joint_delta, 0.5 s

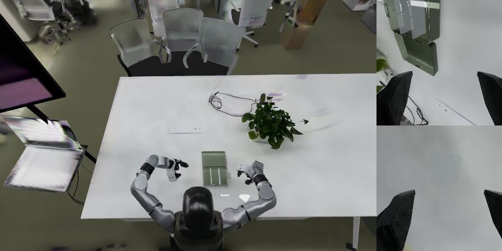R joints -86 -85 97 10 33 33 61, 255 -314 92, -1 0 -100, 88 -47 -1, 68. L joints -107 66 -105 18 16 -58 -14, 298 78 157, 12 -60 -79, 0 79 -61, 66. Camera -89 29 1192, 55 1 -83, 0 -100 -2

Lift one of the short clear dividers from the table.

R505485501499513522493501 L500500500500500500500501
